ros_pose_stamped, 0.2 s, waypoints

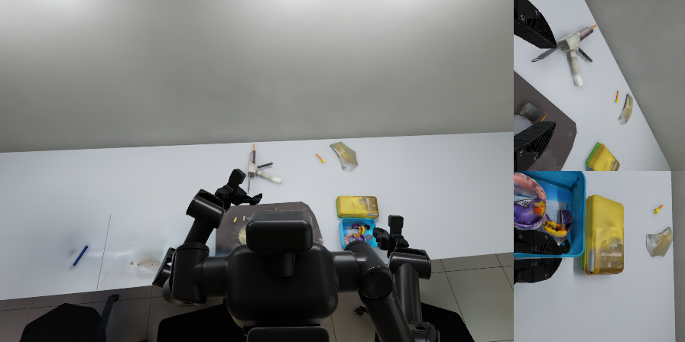R 272 -491 85, 63 -5 -78, -7 -100 1, 4. L 452 69 224, 55 -55 -63, -71 -71 0, 105. Camera -150 45 1363, 52 0 -86, -4 -100 -2
right_pose: {position: {x: 0.2724, y: -0.4914, z: 0.0855}, orientation: {x: 0.942, y: -0.030, z: 0.334, w: 0.015}}
right_gripper: {position: 0.0036}
left_pose: {position: {x: 0.4520, y: 0.0687, z: 0.2236}, orientation: {x: 0.834, y: -0.346, z: 0.396, w: 0.166}}
left_gripper: {position: 0.1052}

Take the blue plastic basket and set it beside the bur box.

right_pose: {position: {x: 0.2723, y: -0.4905, z: 0.0800}, orientation: {x: 0.942, y: -0.030, z: 0.333, w: 0.014}}
right_gripper: {position: 0.0000}
left_pose: {position: {x: 0.4521, y: 0.0686, z: 0.2236}, orientation: {x: 0.834, y: -0.346, z: 0.396, w: 0.166}}
left_gripper: {position: 0.1050}
